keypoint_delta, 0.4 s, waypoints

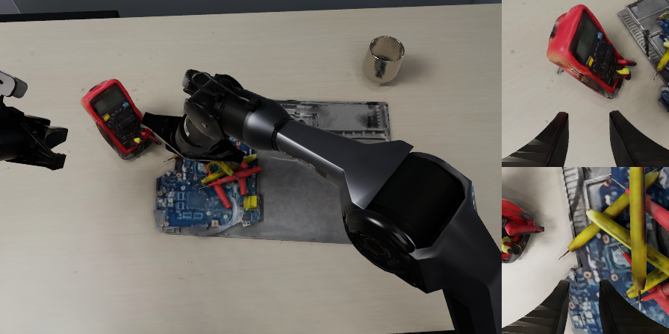R -106 628 360, -26 93 25, 91 33 -27, 22. L -305 549 350, 32 75 58, 88 0 -48, 29. Camera 715, 0 89 46, 100 0 0

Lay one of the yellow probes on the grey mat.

R516499498524519469539506476 L503504443471489537453488515
